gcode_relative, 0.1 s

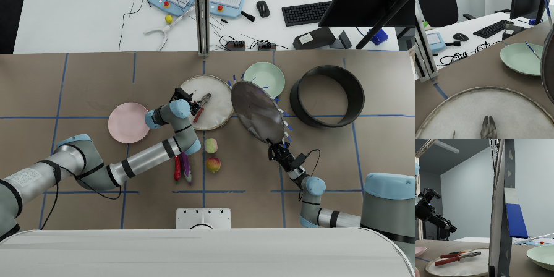R 446 -327 99, 78 61 10, 62 -78 -11, 11. L 648 33 137, 56 -55 -62, -69 -72 1, 57. Camera 125 -32 1363, 25 1 -97, -1 -100 -1

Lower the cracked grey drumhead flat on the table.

T1 G91 G1 X-16.2 Y-4.2 Z3.1 A-0.8 B1.7 C3.0 S0.4
T2 G91 G1 X0.0 Y0.0 Z0.0 A0.0 B0.0 C0.0 S56.3
